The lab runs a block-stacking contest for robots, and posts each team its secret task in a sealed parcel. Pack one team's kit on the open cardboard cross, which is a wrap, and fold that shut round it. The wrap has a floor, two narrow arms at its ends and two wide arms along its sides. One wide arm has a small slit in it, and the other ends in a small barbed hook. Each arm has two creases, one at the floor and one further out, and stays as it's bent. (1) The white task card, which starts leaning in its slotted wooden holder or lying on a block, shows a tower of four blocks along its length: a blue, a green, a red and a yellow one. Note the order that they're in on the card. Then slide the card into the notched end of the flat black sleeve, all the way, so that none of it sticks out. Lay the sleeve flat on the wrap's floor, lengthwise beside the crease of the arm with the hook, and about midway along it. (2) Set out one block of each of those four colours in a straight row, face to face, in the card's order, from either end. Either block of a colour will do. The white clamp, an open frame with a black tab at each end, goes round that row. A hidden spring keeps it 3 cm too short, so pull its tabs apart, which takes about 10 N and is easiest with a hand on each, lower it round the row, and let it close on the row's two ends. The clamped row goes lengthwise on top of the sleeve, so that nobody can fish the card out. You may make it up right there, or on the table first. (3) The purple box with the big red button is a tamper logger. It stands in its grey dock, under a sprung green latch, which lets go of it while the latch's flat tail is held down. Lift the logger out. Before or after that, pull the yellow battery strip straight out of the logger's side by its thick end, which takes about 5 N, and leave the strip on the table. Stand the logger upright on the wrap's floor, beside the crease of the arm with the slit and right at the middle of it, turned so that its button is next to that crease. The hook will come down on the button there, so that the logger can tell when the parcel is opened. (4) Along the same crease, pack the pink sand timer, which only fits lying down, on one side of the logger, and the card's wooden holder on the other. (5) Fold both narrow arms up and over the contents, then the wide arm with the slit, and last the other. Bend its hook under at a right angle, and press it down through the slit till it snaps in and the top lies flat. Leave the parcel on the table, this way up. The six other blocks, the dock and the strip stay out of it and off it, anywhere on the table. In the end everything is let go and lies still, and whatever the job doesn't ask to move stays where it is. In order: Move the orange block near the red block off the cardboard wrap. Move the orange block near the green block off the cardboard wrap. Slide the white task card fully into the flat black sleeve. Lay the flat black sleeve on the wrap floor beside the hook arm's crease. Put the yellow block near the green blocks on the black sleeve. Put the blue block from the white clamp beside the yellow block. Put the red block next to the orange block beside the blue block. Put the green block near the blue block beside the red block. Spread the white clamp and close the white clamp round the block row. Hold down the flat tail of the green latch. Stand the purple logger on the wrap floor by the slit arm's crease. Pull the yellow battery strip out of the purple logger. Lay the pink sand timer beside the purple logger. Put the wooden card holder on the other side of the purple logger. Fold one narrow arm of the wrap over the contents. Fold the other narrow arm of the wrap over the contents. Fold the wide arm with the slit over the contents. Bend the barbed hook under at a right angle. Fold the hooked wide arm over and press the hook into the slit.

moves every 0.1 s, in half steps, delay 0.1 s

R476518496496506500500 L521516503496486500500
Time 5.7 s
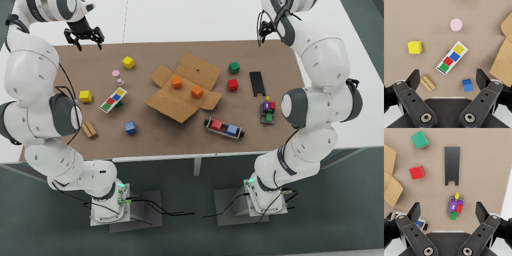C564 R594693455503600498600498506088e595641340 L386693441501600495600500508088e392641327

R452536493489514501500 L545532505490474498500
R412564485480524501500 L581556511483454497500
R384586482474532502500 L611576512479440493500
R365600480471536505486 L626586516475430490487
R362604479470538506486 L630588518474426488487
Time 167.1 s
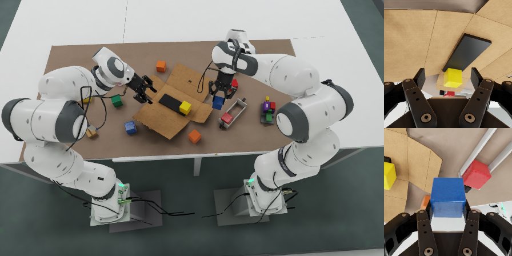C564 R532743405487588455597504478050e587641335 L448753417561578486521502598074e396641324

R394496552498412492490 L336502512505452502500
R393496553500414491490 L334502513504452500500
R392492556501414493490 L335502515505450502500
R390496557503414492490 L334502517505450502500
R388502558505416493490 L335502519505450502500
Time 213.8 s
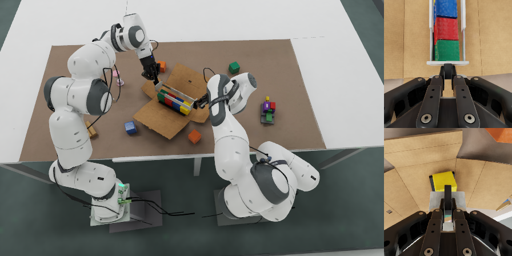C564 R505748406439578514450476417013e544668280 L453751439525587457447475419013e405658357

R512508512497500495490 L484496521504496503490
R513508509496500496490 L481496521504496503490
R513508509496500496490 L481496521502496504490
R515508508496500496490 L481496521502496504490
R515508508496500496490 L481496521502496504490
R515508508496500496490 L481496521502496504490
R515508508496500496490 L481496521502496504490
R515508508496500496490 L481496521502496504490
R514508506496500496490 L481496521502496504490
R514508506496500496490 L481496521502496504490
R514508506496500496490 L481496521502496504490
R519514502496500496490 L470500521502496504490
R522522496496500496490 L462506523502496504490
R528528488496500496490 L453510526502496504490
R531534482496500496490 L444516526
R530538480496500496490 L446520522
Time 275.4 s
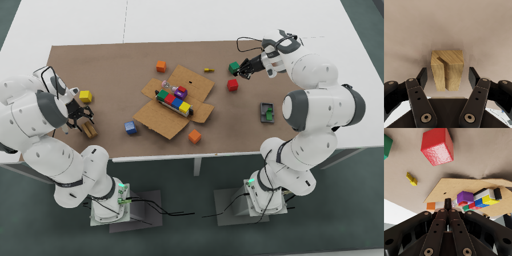C564 R558741448430571508488500401000e595640336 L361773381534585459579499562068e382641325

L499504503
hold
hold
L499496503
L499496503
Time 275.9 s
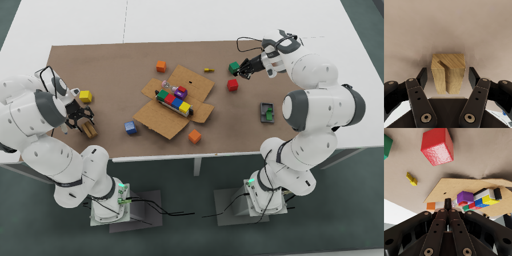C564 R558741448430571508488500401000e595640336 L361774381533585458579500562068e380642325

L497496504
L496496502
L498496501
hold
hold
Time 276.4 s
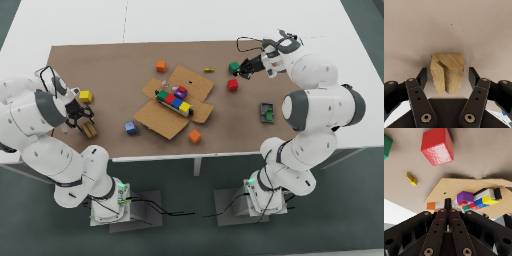C564 R558741448430571508488500401000e595640336 L360774382533585458579500562068e380642325

hold
L499498498500500500460
L499498498500500500460
L501498497500500500460
L501498497500500500460
L501498497500500500460
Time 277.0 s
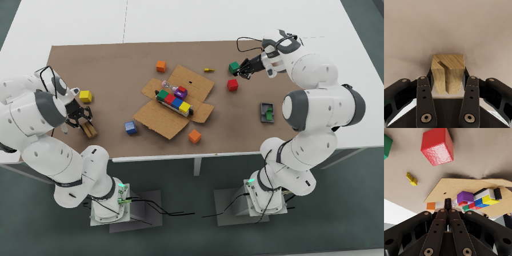C564 R558741448430571508488500401000e595640336 L360774382533585458579500562045e380642325

L501498497500500500460
L501498497500500500460
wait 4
L501466497
L501434497
L515408504502508499490
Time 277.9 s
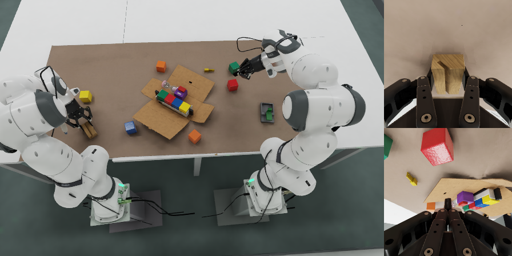C564 R558741448430571508488500401000e595640336 L360773381533584458579501562045e382642325

L529390513504516498490
L574390523505538497490
L613398533505558497490
L645408540504572498490
L657414542504580498490
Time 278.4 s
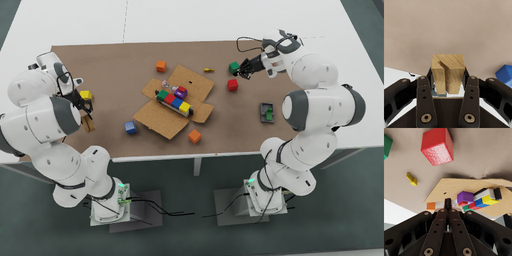C564 R558741448430571508488500401000e595640336 L369755384524584452589501546045e394640320

L657426542503582496490
L650434542502582495490
L644448542502582495490
L638460543499584494490
L634474545498586496490e477504538
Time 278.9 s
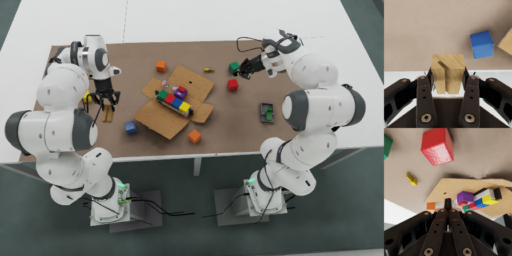C564 R558741448430571508488500401000e595640336 L399742391496585448600502495045e405640316

L636486549497586495490
L643498554495586494490
L647506559491586491490
L651508561488584490490
L654510562488584488490
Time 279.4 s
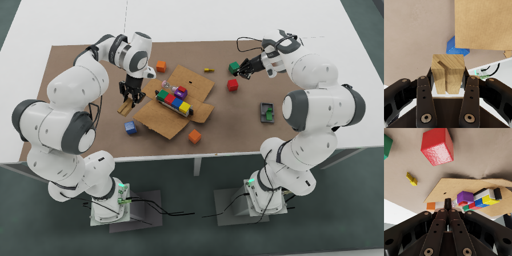C564 R558741448430571508488500401000e595640336 L425738398465585460582508443045e404641322

L658510562488582488490
L661512563486582489490
L664516559486582489490
L665520559487582491490e543580628
L663530558487582493490e563582609
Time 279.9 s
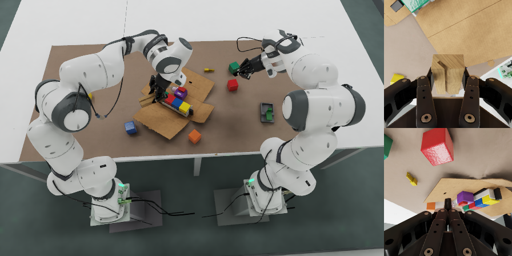C564 R558741448430571508488500401000e595640336 L453739407449584483540506409045e402649343

L660538557488582495490
L657550556489582496490
L659560555488582499490
L660572557488580499490
L663580558488580499490
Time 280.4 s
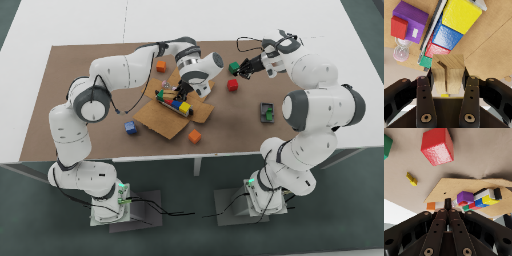C564 R558741448430571508488500401000e595640336 L481744416446583511487504401045e415660356

L647580552487572497490
L629574548488562495490
L585554536490540494490
L548532530490522494490
L523516524493510495490
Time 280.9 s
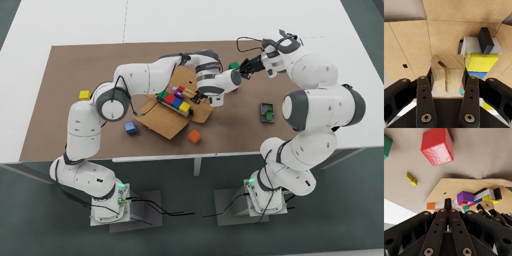C564 R558741448430571508488500401000e595640336 L503755421452583529450501413045e427672361

L515508522495506494490e504508504
L515510517496506496490
L513512513496506496490
L510510506496504496490
L507506501
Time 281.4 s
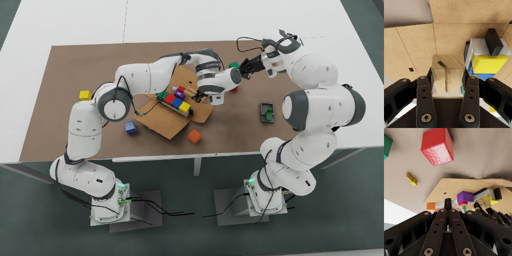C564 R558741448430571508488500401000e595640336 L505756424454584529447501415045e428673362

L505506497
L503506496
L501506497
L500506496
L500504496
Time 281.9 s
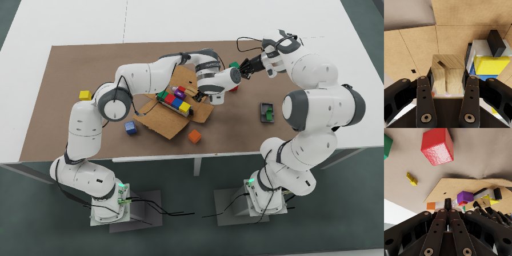C564 R558741448430571508488500401000e595640336 L506757424455584529446501416045e428673362

hold
hold
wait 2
L501522502500498500490
L501546502
L499572503
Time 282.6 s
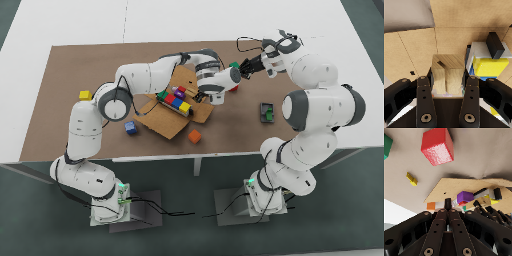C564 R558741448430571508488500401000e595640336 L506758424456585528447500415045e428674363

L499590503
L498584501
L496570502506498504490
L497540504511498504490
L498514505513500503490
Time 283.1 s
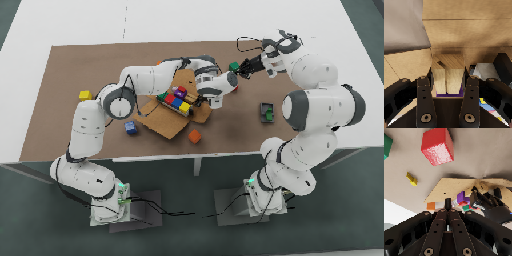C564 R558741448430571508488500401000e595640336 L506772424456587523448496415045e429679366

L499500507513500503490
L499500507513500503490
L499500507513500503490
L499500507513500503490
L497500504510500502490
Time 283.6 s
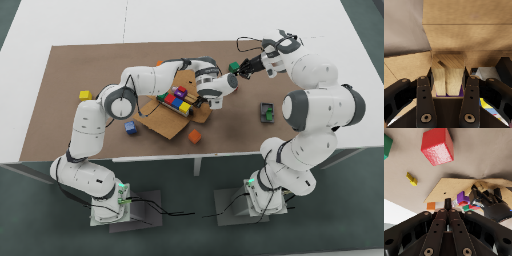C564 R558741448430571508488500401000e595640336 L506773424455586524449497414045e429680366

L498500501505500502490
L496500500
L496498500
L494498501
L494498501
L496498500
L496498500500502500514
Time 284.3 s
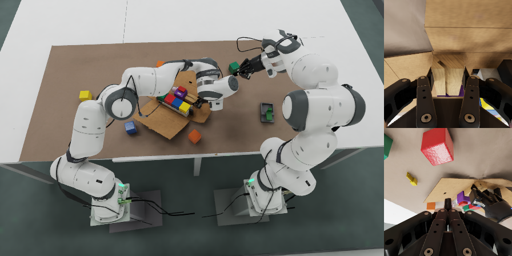C564 R558741448430571508488500401000e595640336 L506773425455585527449500414045e430680366

L496498500500502500513
L496498500500500500513
L496498500500500500510
hold
hold
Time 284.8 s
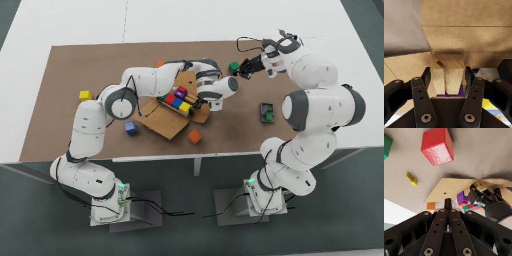C564 R558741448430571508488500401000e595640336 L505773425454585527448500414058e430680366

hold
hold
hold
hold
hold
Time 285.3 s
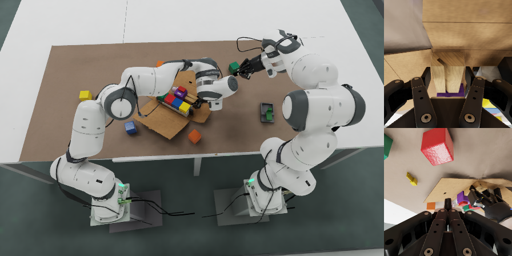C564 R558741448430571508488500401000e595640336 L505773425455585528448500414058e429679365

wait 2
L506482495
L513460491
R487500473 L520426486
R472500447 L522398485
R456502401 L489380496488498490500
R448508363503498492500 L461378511481500480500
R449512338504498485500 L416384533473500469500
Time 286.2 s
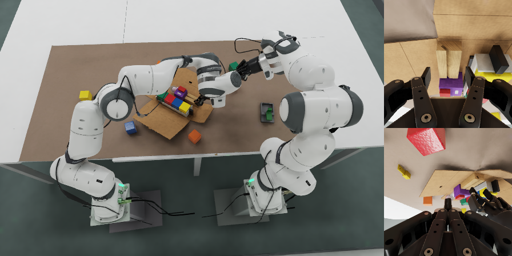C564 R551740443425566507488497401000e590640333 L508760423458586528448503415058e426674363

R453514329506500481500 L383396547469502460500
R461528336508502480500 L361420553465502453460
R467544349509504482500 L352440553464504451460e330426464
R477578368508504485500e420546361 L351466551464504446460e339450464
R483604385506502490500e457532405 L356482551465506444460
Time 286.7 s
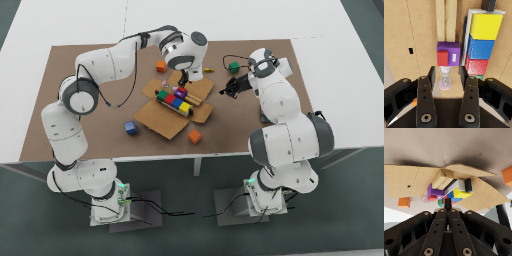C564 R537743416427568506489497401000e567644310 L487742434484598510449500414036e400661361

R489626405505502493500 L362492551464504442472
R490640418504502496500 L367496552463504438483
R498626443 L382506554463506436492
R504608462 L397516558464506431500
R505568482 L412536557464506431500
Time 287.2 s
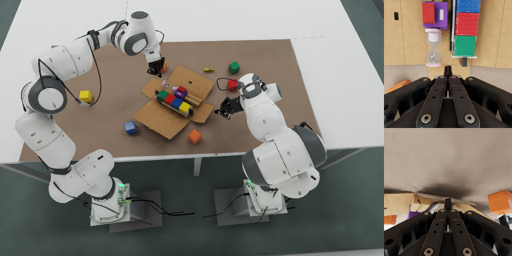C564 R532764401430571509487500401000e563647301 L455742444514598489449498414001e373661357

R506536495e528480553 L421550562464504433500
R507518501e523484538 L427572561466504436500
R506508504 L430590557467506438500
R507504505 L434604555469506442500
R507502505 L435610553471504445500
